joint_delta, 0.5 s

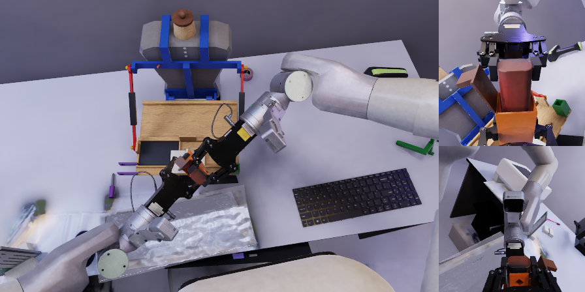R joints 92 37 -116 -85 60 -51 55, 316 23 261, -48 84 -25, 65 53 54, 34. L joints -52 65 106 -117 -14 -22 33, 362 41 184, 61 -79 5, -66 -55 -52, 46. Camera 124 29 848, 38 -9 -92, -22 -98 0

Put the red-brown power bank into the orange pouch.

R459488536534490501521466 L500500500500500500500455
